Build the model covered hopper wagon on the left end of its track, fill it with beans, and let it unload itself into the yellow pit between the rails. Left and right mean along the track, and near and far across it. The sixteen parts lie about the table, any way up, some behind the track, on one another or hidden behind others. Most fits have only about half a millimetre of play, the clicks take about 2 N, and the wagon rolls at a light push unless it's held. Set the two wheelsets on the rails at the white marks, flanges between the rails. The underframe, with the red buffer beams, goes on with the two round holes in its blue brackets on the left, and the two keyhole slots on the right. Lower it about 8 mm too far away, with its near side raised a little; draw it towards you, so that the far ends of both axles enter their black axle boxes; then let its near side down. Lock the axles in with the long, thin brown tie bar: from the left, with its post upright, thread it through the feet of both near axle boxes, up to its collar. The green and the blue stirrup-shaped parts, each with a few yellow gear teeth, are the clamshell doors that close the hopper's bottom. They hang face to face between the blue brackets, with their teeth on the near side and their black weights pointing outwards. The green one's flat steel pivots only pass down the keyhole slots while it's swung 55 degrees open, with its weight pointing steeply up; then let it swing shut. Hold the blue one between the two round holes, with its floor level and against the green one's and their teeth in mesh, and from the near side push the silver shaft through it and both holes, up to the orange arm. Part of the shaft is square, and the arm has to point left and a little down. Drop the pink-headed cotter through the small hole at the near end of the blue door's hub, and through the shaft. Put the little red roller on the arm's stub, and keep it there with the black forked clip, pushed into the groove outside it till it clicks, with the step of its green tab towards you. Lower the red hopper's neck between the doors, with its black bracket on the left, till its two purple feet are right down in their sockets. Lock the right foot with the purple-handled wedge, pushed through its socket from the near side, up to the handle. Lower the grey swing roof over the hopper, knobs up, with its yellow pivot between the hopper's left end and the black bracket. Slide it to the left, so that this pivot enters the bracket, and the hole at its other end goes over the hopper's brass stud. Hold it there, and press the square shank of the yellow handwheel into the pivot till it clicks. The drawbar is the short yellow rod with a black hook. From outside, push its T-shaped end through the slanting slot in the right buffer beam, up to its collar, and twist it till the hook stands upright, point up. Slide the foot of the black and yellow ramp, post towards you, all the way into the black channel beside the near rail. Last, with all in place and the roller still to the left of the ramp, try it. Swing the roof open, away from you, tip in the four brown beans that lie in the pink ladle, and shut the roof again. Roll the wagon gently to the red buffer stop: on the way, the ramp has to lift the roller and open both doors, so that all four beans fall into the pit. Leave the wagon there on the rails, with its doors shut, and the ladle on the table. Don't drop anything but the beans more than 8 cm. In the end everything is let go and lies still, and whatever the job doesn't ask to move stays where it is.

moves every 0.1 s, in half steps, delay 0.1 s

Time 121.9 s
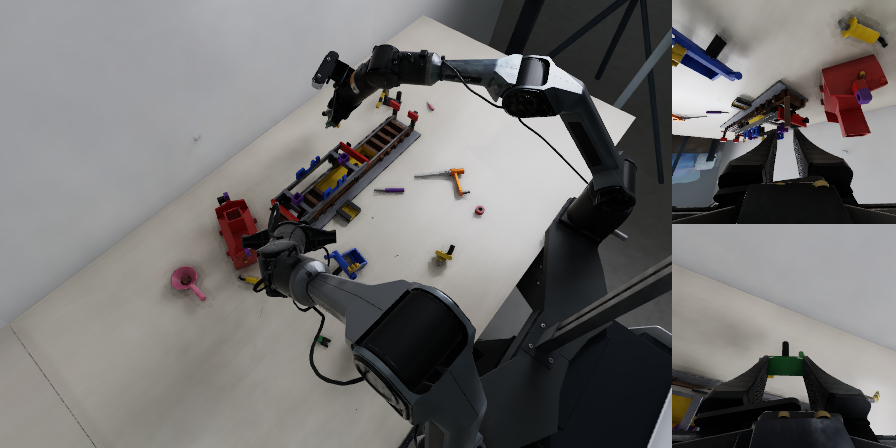C559 R495670439458581541544479587044 L477667352498570572400501496022

hold
hold
hold
hold
hold
R506486477499492504490 L497500495498506512528
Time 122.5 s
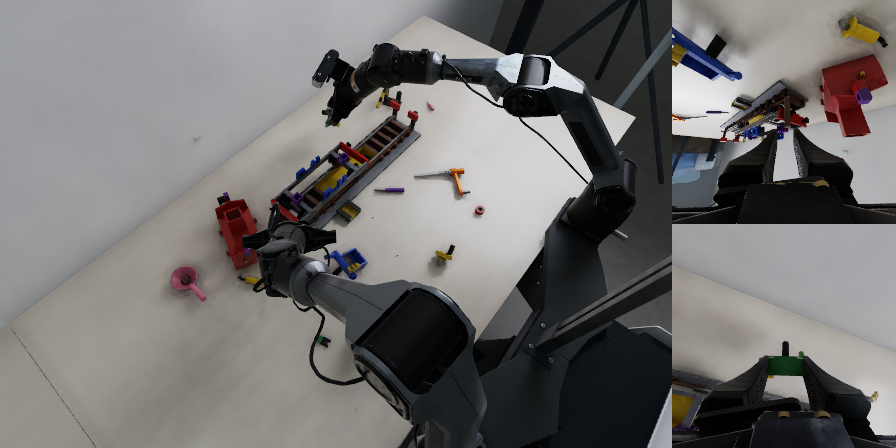C559 R495669439457581541544479587044 L477667352498570572400501496022

R513470452495484509490 L490502490497510523528
R514464444494482511490 L489504488496512527516
R513456436494478513490 L483504486493512531500
R515456430493478515490 L483502486492510529500
R519458428493476515490 L483500486491512531500
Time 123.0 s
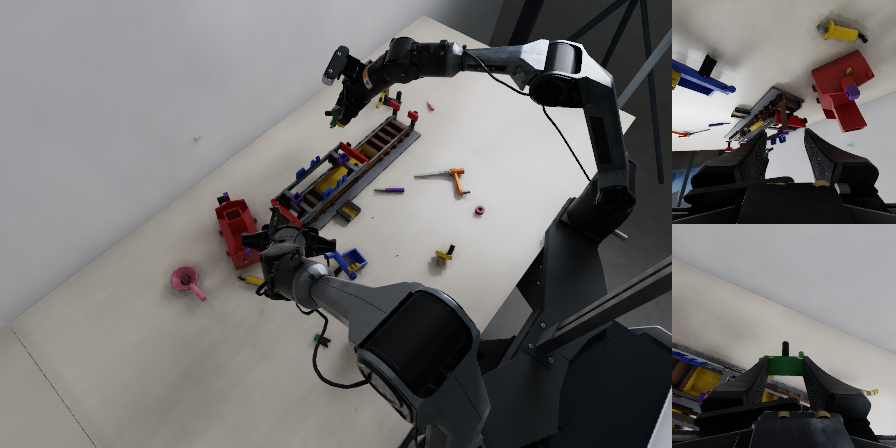C559 R499660430448579533536485592044 L476668349493571570401486505050

R519456428493476515490 L484502485488514531500
R520454427493476515490 L483502483488514531500
R519456428493476515490 L481500485488514531500
R520456427493476515490 L481498485489514532500
R522456428493476515490 L481498485489514532500
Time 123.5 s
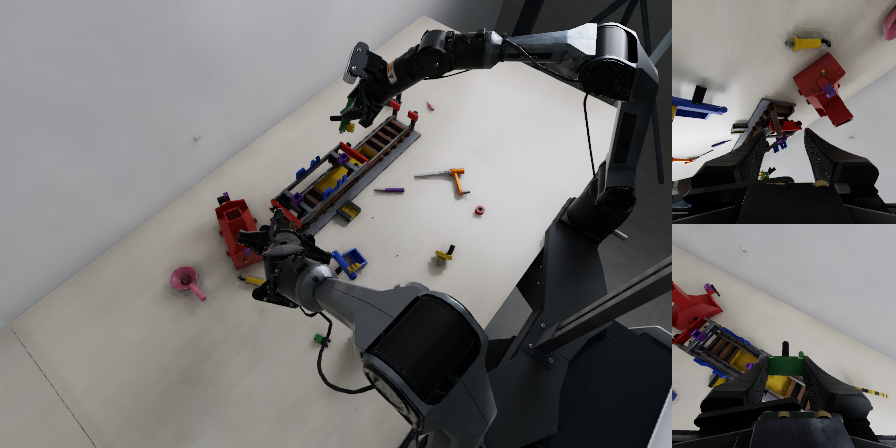C559 R504650415436575519522493597044 L473668346486574566407468516050

R521456429494478513490 L483498486488514531500
R522456428493478515490 L482496488488516531500
R522456428492478514490 L482494488488516531500
R523458429492478514490 L483494489488516531500
R523456429492478514490 L482492491489516532500
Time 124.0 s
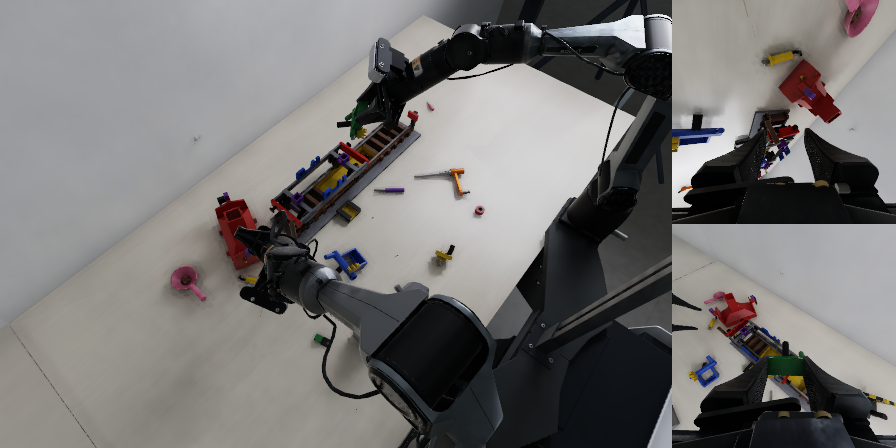C559 R509639401427568505506499600044 L469668343479575562416453528050

R527458427493476512490 L482492491489516532500
R527460427491476511490 L482490491489516532500
R529462426490476510490 L482490491488516531500
R528464423490476510490 L482492491487516533500
R528464423491476508490 L483492492486516530500
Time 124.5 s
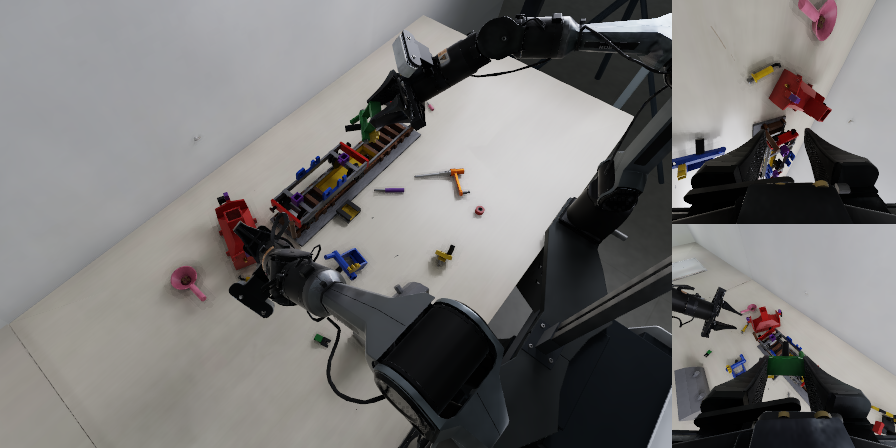C559 R514627387420560490491504600044 L466667341472575559430441541050

R528464423491476508490 L485492493486516530500
R528462423490474510490 L485490493486518530500
R530464424490474510490 L484490495488518531500
R530464424490474510490 L484488495488518531500
R530462424490476510490 L484488495488518531500
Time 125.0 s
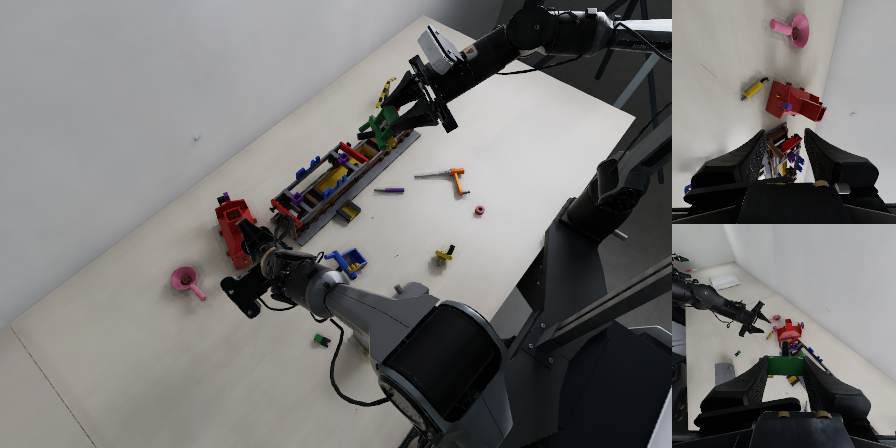C559 R519616373418551475474507596044 L463666339465575557447435554050

R528462423490476510490 L484486495489516530500
R520480447492482504490 L483484496485520534500
R511496470494490501490 L481482495484522539500
R504510485495496496490 L480478497483524543500
R502512491 L480474497483526543500
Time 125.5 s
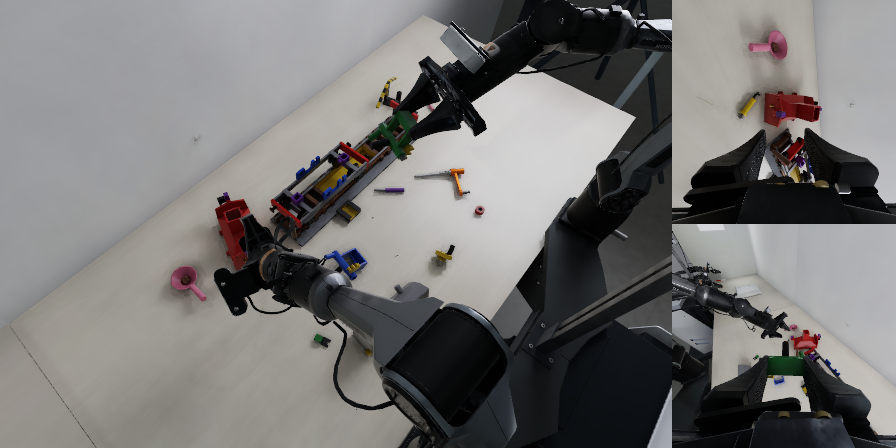C559 R523610364418546465464508593044 L461665337459573555466432565050

R502512494 L482468501485526544500
R501512496 L483464502485524544500
R501510496 L485462503488524544500
R501506496 L486462504488524544500
R500506497 L487462507487526546500
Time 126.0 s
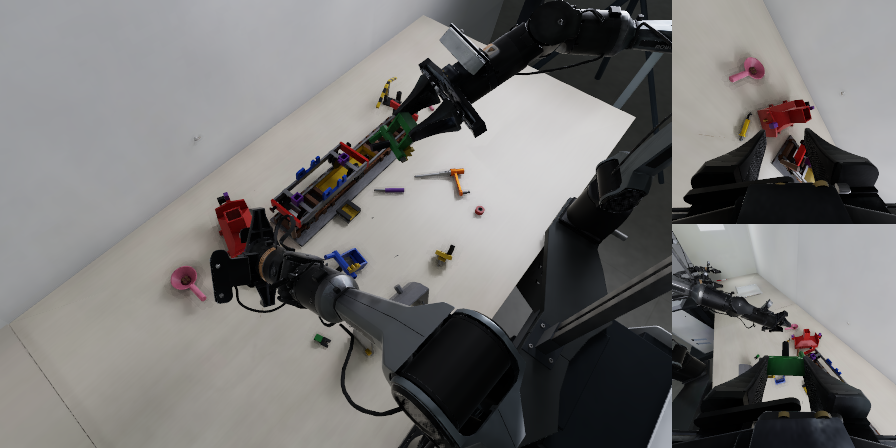C559 R523611364419546465464509593044 L458660337450567555496435576050

R500504497 L488460508487528546500
L491458511489528545500
L493456512491528544500
L496450515491528544500
L499444517491528547500
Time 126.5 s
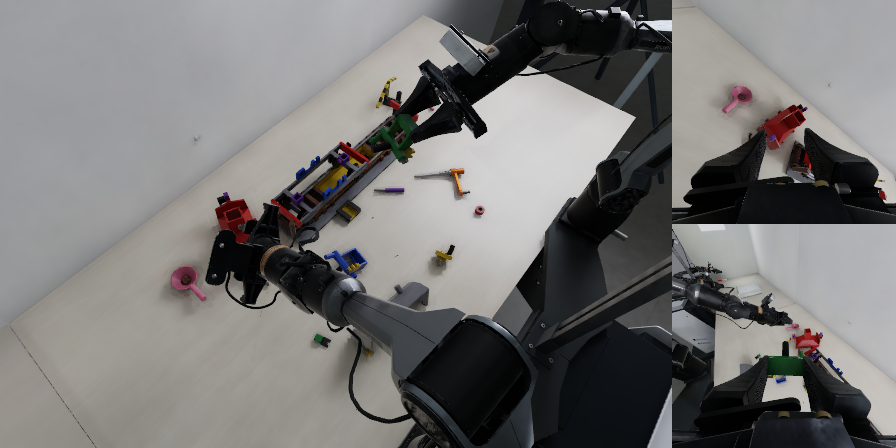C559 R523611363419546464464509593044 L456653338443558559532449580050

L501440518491526547500
L505440519491528549500
L507440521491528549500
L509440520491528549500
L514438521491528549500
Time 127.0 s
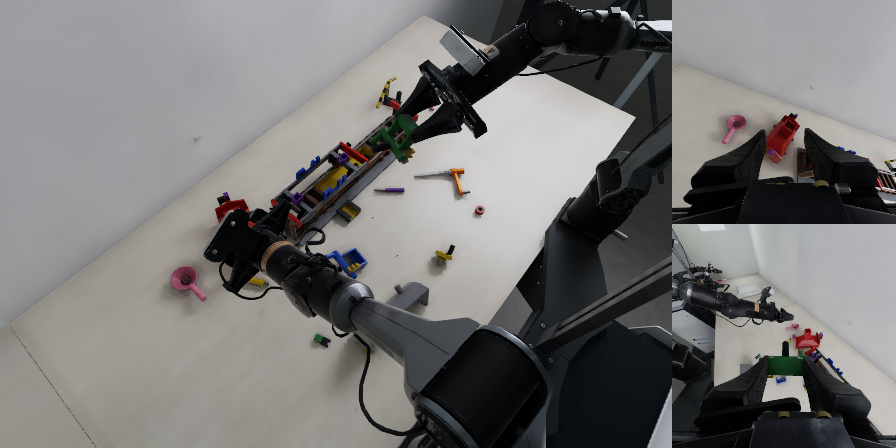C559 R523611363419546464464509593044 L456645339440547564555466576050

L518438522491528549500
L520440523490526548500
L524442524491526547500
L527446524491528547500
L530450524491528547500
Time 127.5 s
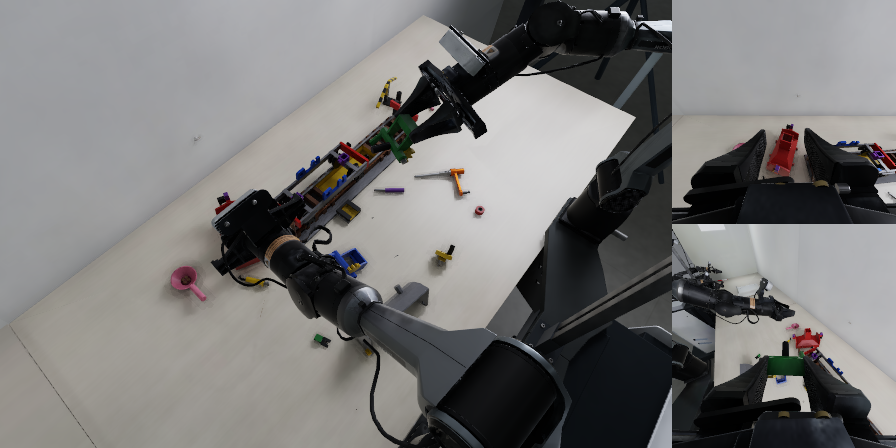C559 R523611363419546464464509593044 L458636342439535572574492567050

L532454523491528547500
L535456523491526547500
L538456523492528545500
L541456522494528546500
L544458522494528546500
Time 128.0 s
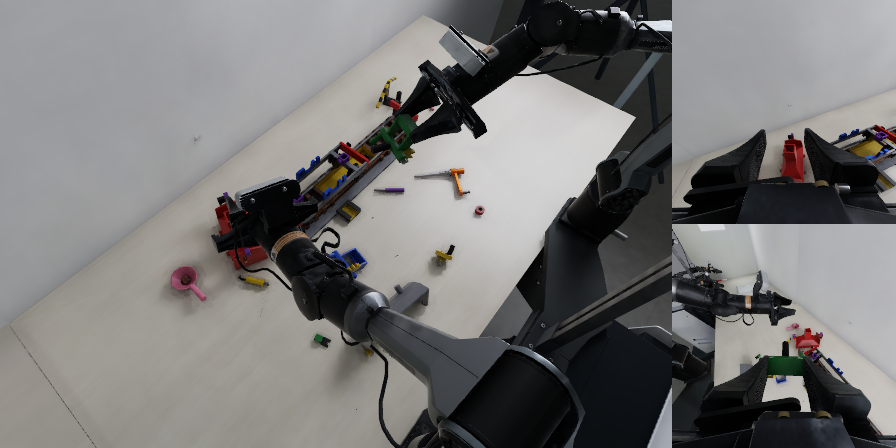C559 R523611363419546464464509593044 L464629345445524580583524550050

L545460521494528546500
L548460520492528545500
L552462521492528545500
L553464520495528545500
L556468519495528545500
